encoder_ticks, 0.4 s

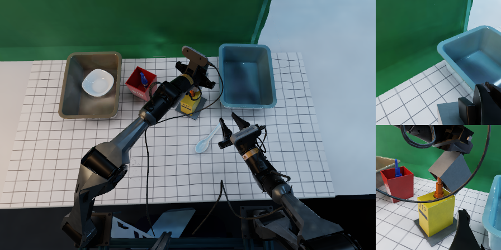R joints 8 75 -17 -18 -47 12, 329 -182 190, 90 41 -13, 42 -91 0, 39. L joints -38 127 -120 6 24 -6, 513 -111 220, 71 -53 -46, -60 -80 0, 2. Camera 73 -32 878, 33 -2 -94, -3 -100 1
2144,2902,1851,1839,1517,2180,39,1613,3497,678,2114,2321,1980,2

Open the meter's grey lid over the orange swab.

2144,2902,1851,1839,1517,2180,40,1632,3576,581,2079,2337,2021,2
